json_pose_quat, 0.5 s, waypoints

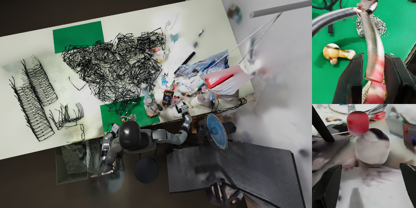R 215 -368 37, 90 19 -39, 20 -98 -1, 63. L 111 141 66, 46 -67 -59, -73 -66 17, 19. Camera 77 -130 1133, 16 -3 -99, -18 -98 0
{"right": {"position": [0.215, -0.368, 0.037], "rotation": [0.058, -0.829, -0.081, -0.550], "gripper": 0.063}, "left": {"position": [0.111, 0.141, 0.066], "rotation": [0.253, 0.828, -0.327, 0.378], "gripper": 0.019}}

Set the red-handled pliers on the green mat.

{"right": {"gripper": 0.064}, "left": {"position": [0.095, 0.215, 0.073], "rotation": [0.139, 0.890, -0.199, 0.386], "gripper": 0.000}}
